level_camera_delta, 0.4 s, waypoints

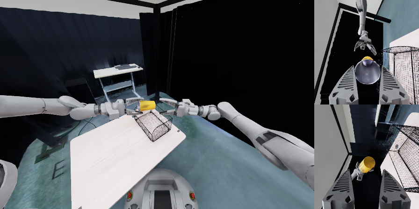R 24 391 470, -99 0 16, 1 100 7, 119. L -110 386 473, 91 20 37, -12 97 -23, 99. Base. Camera 694, 0 62 79, 100 0 0

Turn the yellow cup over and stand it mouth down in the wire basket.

R503497504495500506501 L499494493503500494461 B500500500
